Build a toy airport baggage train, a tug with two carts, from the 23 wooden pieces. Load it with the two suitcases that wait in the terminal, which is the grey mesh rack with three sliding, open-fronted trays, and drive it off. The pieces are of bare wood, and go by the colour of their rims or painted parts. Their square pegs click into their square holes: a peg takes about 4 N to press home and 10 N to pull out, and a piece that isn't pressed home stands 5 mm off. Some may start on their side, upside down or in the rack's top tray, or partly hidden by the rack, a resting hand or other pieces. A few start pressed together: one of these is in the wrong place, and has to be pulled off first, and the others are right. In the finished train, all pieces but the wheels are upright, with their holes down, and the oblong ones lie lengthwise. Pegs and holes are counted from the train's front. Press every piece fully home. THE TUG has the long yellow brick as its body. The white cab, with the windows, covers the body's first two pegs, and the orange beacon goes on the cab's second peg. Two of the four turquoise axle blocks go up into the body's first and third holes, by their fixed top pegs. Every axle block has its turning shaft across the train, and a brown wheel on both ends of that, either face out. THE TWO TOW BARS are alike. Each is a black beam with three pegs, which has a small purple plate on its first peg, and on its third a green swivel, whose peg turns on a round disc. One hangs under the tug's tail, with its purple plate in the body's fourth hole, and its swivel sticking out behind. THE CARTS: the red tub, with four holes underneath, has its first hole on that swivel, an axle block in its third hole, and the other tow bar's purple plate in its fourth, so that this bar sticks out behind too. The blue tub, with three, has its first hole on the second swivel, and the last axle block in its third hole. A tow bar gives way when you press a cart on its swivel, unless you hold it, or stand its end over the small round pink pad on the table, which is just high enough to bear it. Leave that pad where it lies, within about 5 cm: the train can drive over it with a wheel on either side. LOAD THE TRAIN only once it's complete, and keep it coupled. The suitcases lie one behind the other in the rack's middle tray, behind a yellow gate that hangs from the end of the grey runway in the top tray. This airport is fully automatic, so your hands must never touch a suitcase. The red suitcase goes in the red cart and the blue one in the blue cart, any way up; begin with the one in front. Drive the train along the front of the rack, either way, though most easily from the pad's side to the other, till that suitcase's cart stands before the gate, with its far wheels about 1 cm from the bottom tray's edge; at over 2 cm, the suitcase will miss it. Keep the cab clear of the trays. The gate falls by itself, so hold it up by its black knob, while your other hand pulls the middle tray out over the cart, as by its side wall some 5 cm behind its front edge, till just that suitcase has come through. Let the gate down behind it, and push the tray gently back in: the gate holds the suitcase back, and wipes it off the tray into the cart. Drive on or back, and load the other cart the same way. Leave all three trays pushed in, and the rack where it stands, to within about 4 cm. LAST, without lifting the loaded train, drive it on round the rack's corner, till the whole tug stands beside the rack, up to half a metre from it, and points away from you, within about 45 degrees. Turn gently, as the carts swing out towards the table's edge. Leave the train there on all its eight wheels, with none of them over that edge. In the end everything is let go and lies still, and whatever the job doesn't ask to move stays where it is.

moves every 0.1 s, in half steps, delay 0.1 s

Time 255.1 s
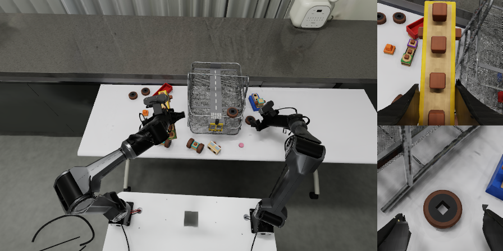C558 R583722396453570554574498567073 L475665367503565576598482512031

R497506503 L499490501
L497492500
L497492500
L497494500
L497494500
L499494499
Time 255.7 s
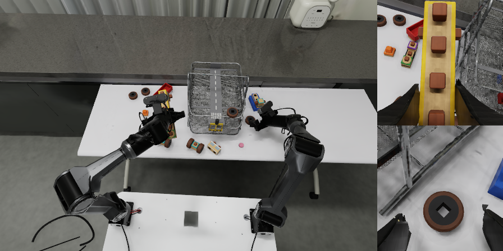C558 R582723397453570554575499567073 L475665367503564576598482512031

L499494499
L497494500
L497494500
L497494500
L499494499
L499494499
L499494499
L497494500
L497494500
L500496500
hold
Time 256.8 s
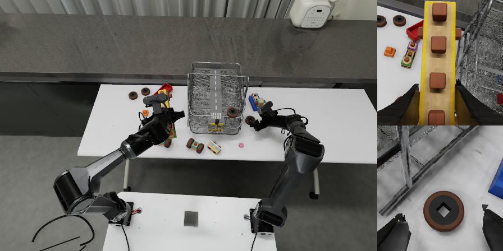C558 R582724397453570554575499566073 L475664367503564577598482511031

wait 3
R499508504
R497518509
R493526513499500499500
R490530516
R491528519
R495520517
R498514514
